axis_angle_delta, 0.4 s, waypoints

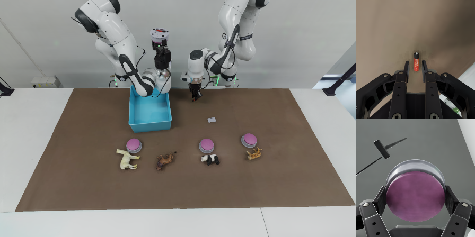R 294 -84 483, 0 0 100, -85 -52 0, 79. L 262 125 35, -4 8 -100, -90 -45 0, 26. Camera 1052 -27 891, -58 3 -81, 2 100 2

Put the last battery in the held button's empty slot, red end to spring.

right gripper: 3.9
left position: 0.1 -0.8 -1.8; rotation: -0.84 -0.40 -0.36 0.5; gripper: 2.6
